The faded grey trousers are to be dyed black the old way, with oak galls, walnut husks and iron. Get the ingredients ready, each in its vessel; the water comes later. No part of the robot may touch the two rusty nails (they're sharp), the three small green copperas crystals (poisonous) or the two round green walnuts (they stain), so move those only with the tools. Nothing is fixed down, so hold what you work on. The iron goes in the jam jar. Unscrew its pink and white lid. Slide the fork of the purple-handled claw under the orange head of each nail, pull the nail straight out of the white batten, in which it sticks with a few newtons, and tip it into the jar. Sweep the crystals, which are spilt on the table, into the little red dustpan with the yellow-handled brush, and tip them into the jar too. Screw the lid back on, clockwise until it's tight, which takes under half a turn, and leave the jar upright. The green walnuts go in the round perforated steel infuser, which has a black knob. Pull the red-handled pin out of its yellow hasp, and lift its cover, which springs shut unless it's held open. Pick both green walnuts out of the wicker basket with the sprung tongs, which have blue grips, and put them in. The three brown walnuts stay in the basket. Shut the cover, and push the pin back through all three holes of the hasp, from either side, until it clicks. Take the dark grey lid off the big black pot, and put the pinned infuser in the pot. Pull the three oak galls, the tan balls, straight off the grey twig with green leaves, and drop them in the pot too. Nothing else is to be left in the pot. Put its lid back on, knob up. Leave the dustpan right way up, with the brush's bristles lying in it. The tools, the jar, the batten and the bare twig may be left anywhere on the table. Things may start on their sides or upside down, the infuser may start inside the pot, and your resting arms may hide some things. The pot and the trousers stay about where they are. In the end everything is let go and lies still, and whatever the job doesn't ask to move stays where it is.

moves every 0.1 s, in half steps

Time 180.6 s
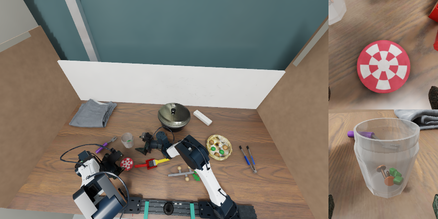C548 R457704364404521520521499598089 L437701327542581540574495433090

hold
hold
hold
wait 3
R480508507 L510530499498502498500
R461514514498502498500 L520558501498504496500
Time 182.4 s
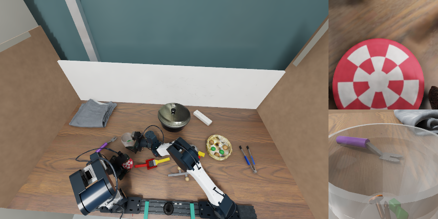C548 R441707368404520521521497598089 L443717330544581539571496429090

R500504502 L512500505494492498500
R502508500 L508500506496492498500
R502508500 L506500508496494500500
R502508500 L506500510496494502500
R502508500 L506500510498494502500
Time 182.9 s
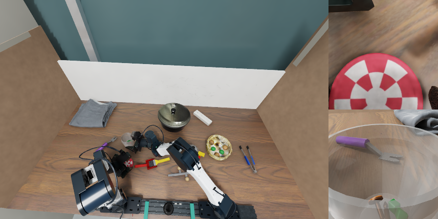C548 R440708368404521521521498598089 L445716333545580540571495430090

R502504500 L502502506496494502500
L500502500496494502500
L498502498496496502500
L496502496496496504500
L496502496
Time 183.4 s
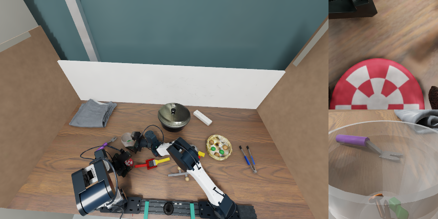C548 R440708368405521521521498598089 L445716334544580540572495431090

L496502496
L498504496
L498504496
L500502498
hold
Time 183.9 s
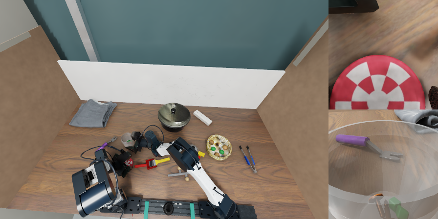C548 R441708368405521521521498598089 L445717333542581540573495432090

hold
hold
hold
R500500500500500502465 L500500500500500500477
R500500500500500502465 L500500500500500500477
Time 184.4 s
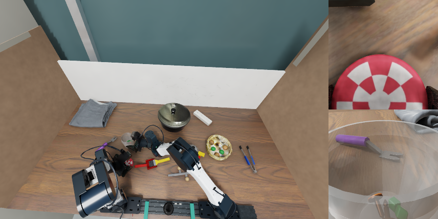C548 R441708368405521521521498598075 L445717333542582540573495432081

R500502500500500502481 L500500500500500500486
R500502500500500502481 L500500500500500500486
R500502500500500502481 L500500500500500500486
L496470506502500500490
L495440512504500502490
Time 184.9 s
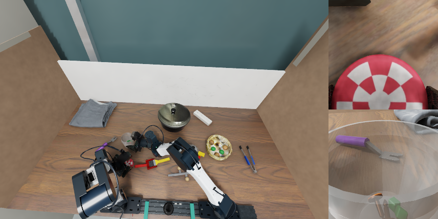C548 R440708368404521521521498598075 L446715332543582538573492432081

L485414527510500505490
L478428537514500507490
L482428535512500505490
L487422527506500502490
L486404531508500504490
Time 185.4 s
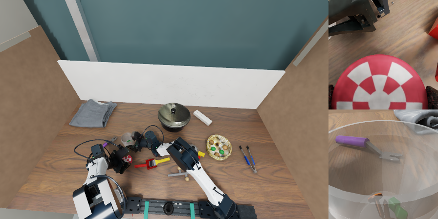C548 R440708368404520521521498598075 L445702334543582539573494432081

L484398537510500505490
L486398535508500504490
L486400533508500504490
L484402537506500504490
L484402541
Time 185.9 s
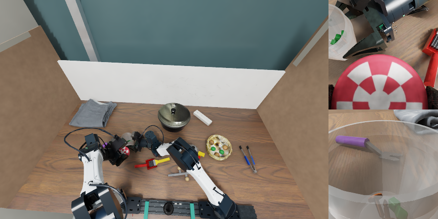C548 R440708368404520521521498598075 L443683338542581540573496432081

L484414541502500502490
L477438555
L472456572502500502490
L468464582
L468490584
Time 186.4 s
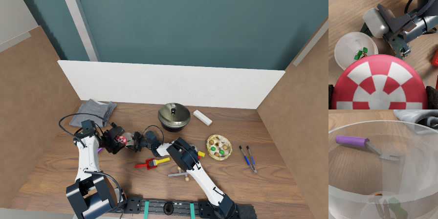C548 R440708368404520521521498598075 L439673350542581540572496431081

L468512584504500502490
L472528576
L481518553
L486518539500502500490
L488520533
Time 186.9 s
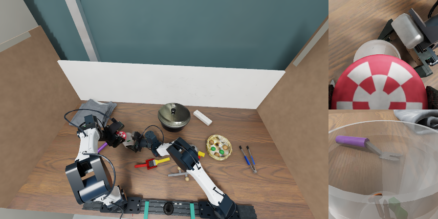C548 R440708368404520521521498598075 L436679360543581539572495431081

L488526533
L489526527
L493526518498502500490
L497528512
L497526512
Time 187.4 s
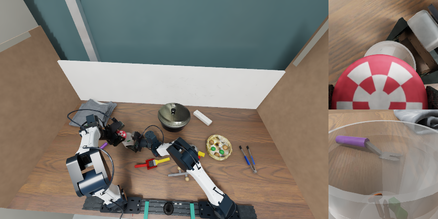C548 R440708368404520521521498598075 L434683364543581540571497430081

L497524510
L496526508
L496528506
L498526506
L498520504
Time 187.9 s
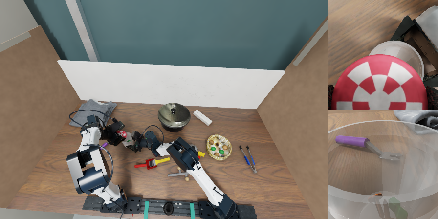C548 R440708368404520521521498598075 L434686366543581540571497430081

L500516502
L498514500
L498514500
L498514500
L498514502
L498510500
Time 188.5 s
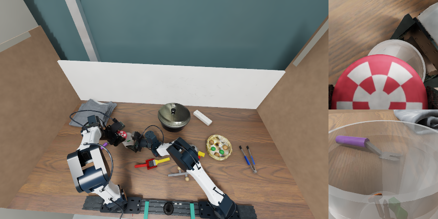C548 R440708368404520521521498598075 L434687366543582539571496430081

L498506500
hold
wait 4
L522498493512500491490
L545496488525498483490
L557492481531498480490
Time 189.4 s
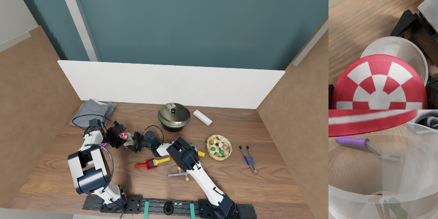C548 R440708368404520521521498598075 L436691365544578545572500430081

L557478487533498480490
L546480494525500485490
L536488494517500487490
L518496505510500494490
L507502514506500498490
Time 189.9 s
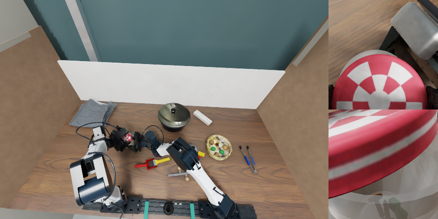C548 R440708368404520521521498598075 L441692364546569555573507432081

L503498516
L506504510
L509498516500500498490
L511496521
L509496520498498498490
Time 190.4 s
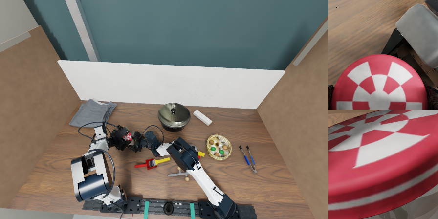C548 R440708368404520521522498598075 L442693367546569556573507432081

L507494516496498500490
L505498514492498502490
L503502512488500507490
L501504510484500507490
R500500496 L501508510480500509490
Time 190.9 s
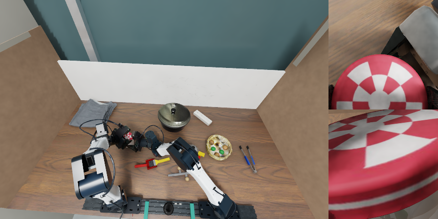C548 R441708369405520522522499597075 L442693368544573552573504432081

R500500496 L500512508479500511490
R500500494 L498516508479500513490
R498500494 L496520506477500513490
R498500494 L496522502475498513490
L492510498484498509490
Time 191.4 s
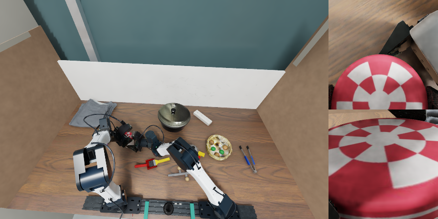C548 R441708369404520521521498598075 L443695369541581542572499431081

L492504498494498506490
L492504498
L494504496
L494504496
L494504496
L494502498
L494502500
L494502500
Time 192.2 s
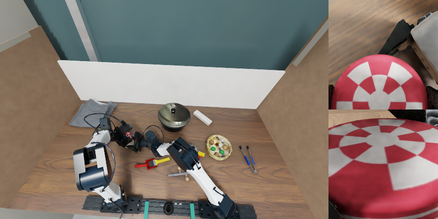C548 R441708368404520521521498598075 L442695369540582541573498431081

L496502500
L496502500
L496502500
L496502502500500502514
L496502502500500502511
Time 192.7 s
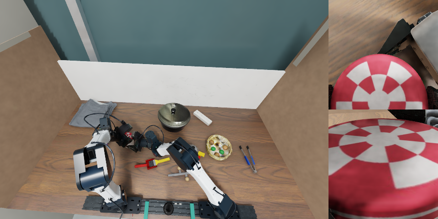C548 R441708368404520521521498598075 L442696368539583539573498432087

L496502500500500502508
L504488504506502496500
L510484505506502494500
L512484505506504494500
L512486505505504490500
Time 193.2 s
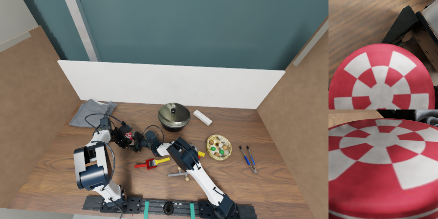C548 R441708368404520521521498598075 L441698368537585538574498432091

L510486503505506484500
L510488503503506488500
L504492504504504492500
L500496506
L498498504
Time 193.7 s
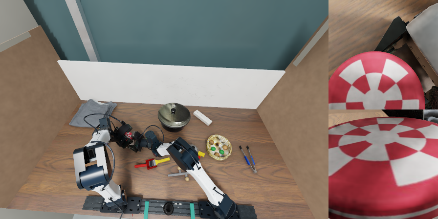C548 R441708368404520521521498598075 L443696368543582538572495430091

L498498504
L498498504
hold
hold
hold
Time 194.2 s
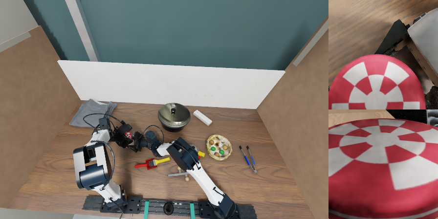C548 R441708368404520521521498598075 L443696368544581539571495430091

hold
hold
hold
L500502500498500500475
L500502500498500500476
L504502498500500500486
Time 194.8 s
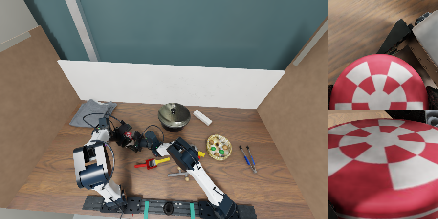C548 R441708368404520520520498598075 L442696369544581538572495430081

L504502498500500500486
L504502498500500500486
R508498506502496500490 L506500498502518498490
R517498511504490500490 L508498498504534498490
R515496511504490500490 L508496502506532498490
R510496507504488500490 L506498504508536500490
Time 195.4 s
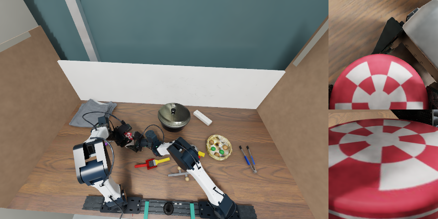C548 R441708368404520518518498598075 L443696368548581533563494422081

R508498508504488500490 L502500502506540500490
R508496508504488502490 L500500504506548502490
R508496508504486502490 L498502502508550502490
R508498508504484502490 L496502502508552504490
R506498506506484504490 L494504502508552504490
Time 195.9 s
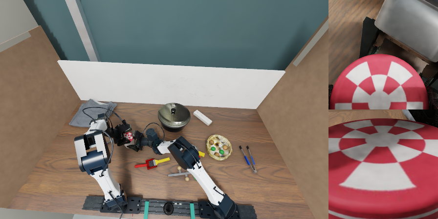C548 R441708368403522512512500599075 L444696368557581516538492408081

R506498508506484504490 L496504502508552504490
R506498506508484504490 L498506502508552504490
R508498506508482504490 L494508500508554506490
R508498506508482504490 L492512496508558510490
R502498502508488504490 L492510500510542507490
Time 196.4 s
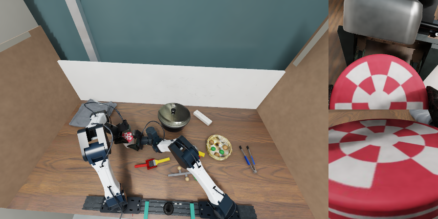C548 R441708368403522506506501600075 L444696368560580499509492401081

R498500500506492504490 L494508502510524505490
R498500500506496502490 L494506504506512504490
R498500502504496502490 L494506504504508504490
R500500504 L494506504504506504490
R502500506 L496506504504506504490
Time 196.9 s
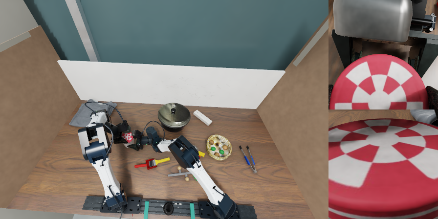C548 R441708368402521506506500600075 L444696368560580497503494400081

R502500506 L496506504502506504490
R502500506 L496506504502506504490
L496506504502504504490
L496506500
L498504498
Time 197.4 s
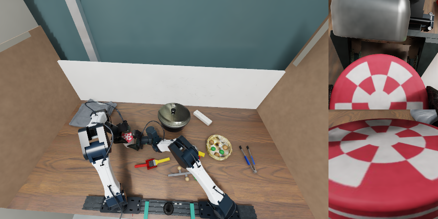C548 R440708369402521505505499600075 L444696368560580497501495400081

L498504498
L498504498
L498504500
L498504500
L498504498498500502514
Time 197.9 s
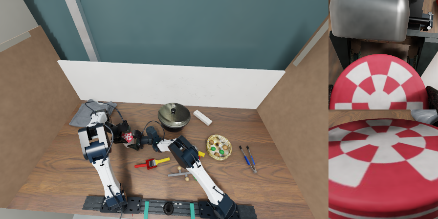C548 R440708369402521505505498600075 L444696368559580496501495400082

L498504498498500502511
L498504498500500502508
L504496500
R500500504 L506492500
L506492498
L506484500502482494500
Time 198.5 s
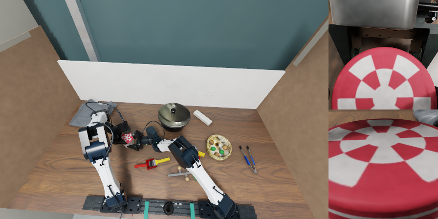C548 R440708368402520503503498600075 L443698368557582496501495400091

L508474498502464492500
L508472496501456490500
L510468496499452490500
L506474494496452490500
L506480494493452488500
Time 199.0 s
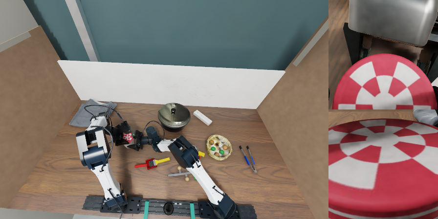C548 R440708368402520503503498600075 L444697369556582511522498402091

L506484492494454490500
L505488490492456494500
L503488490492456494500
L501488488492454494500
L500494492492456494500
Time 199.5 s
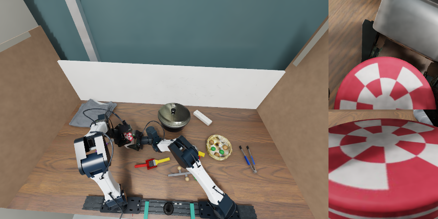C548 R440708368402520503503498600075 L443696369552581525546498411091

L498498496492460494500
L498498494492460496500
L498496494494458498500
L498494492494466498500
L498494490494478498500
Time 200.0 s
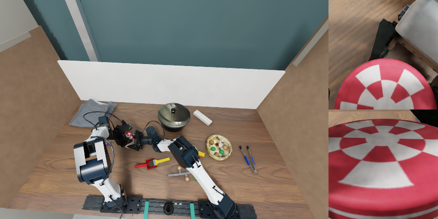C548 R440708368402520503503498600075 L443696370547581535563496423091

L498496490494486498500
L500496492498492500500
L500496492
L500494492
L500494494
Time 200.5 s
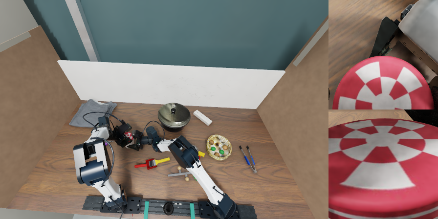C548 R440708368402520503503498600075 L442696369546581536567495426091

L502498496
L502502496
hold
hold
hold
hold
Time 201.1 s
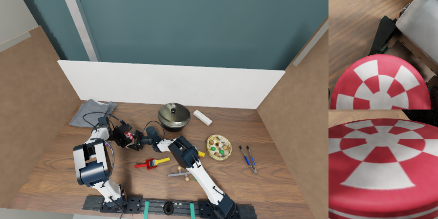C548 R440708368402520503503498600075 L442696369546581536567495426091

L500498500500500500475
L500498500500500500475
L498498502500500500487
L498498502500500500487
L500498502500500500487
L494498506502516498490
L491498510504530494490
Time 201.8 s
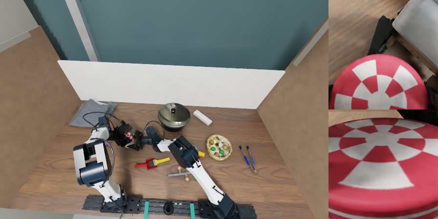C548 R440708368402520504503499600075 L443696369547582533565494424080

L493498514508542494490
L495498512510546496490
L495500512512542499490
L497502512512536499490
L497504512510530498490
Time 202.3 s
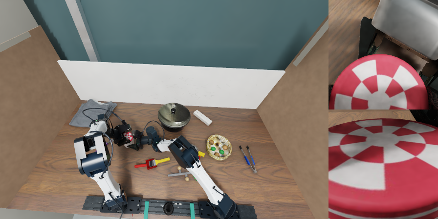C548 R440708368402521504504499600075 L443696369554582521545494411080

L499504512508528498490
L498502506506524498490
L500500502504520500490
L500500504504522498490
L502500506502524498490
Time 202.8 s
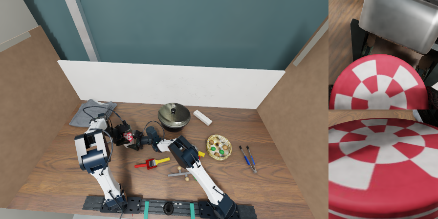C548 R440708368402521504504498600075 L443696368556582514533494406080

L502500506504526498490
L500500506504526498490
L498504508504528498490
L497510512504528498490
L495512514506524498490
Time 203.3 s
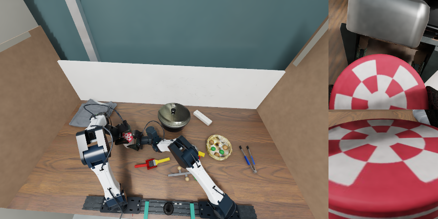C548 R440708368402521504504499600075 L444696368558581505519493402080

L497506510506514500490
L500500504504506500490
L500500504
L500500504
L500500504
L498500504
L500500504
L500500504
L500500504
L500500504
L500500504
L498500504
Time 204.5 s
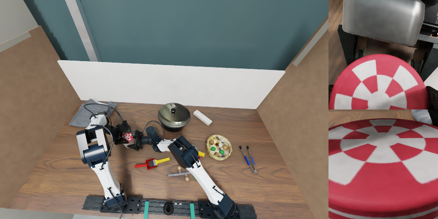C548 R440708368402521505504498600075 L444696368558581504515495401080

L500500504
L500500504
L500500504
hold
L500500502500498498514
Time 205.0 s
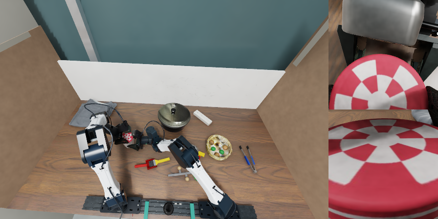C548 R440708368402521505504498600075 L444696368558581504514495401081

L500500502500498498512
L500500500500498498509
L502504494
L502504494
L502506494
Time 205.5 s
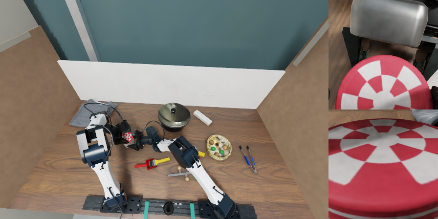C548 R440708368402521504504498600075 L444695369558581505514496401091

L501500490496484498500
L501494488496470498500
L501488486496460498500
L501476490498458498500
L499480490494458500500
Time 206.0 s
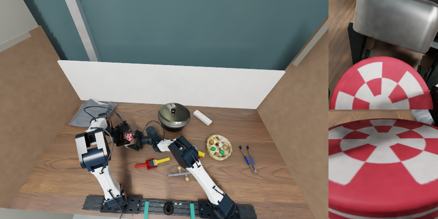C548 R440708368402521504504498600075 L444696369556581515530498405091

L499490488492458500500
L498494492492460498500
L498496496494464498500
L498496496494462498500
L498494492494460498500
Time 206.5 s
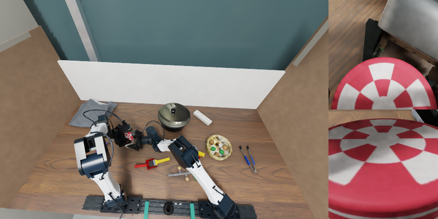C548 R440708368402521504504498600075 L443697370553580528550497414091

L498490490492470500500
L496492490492480502500
L496494490494488504500
L498496490498492504500
L498494492498496506500
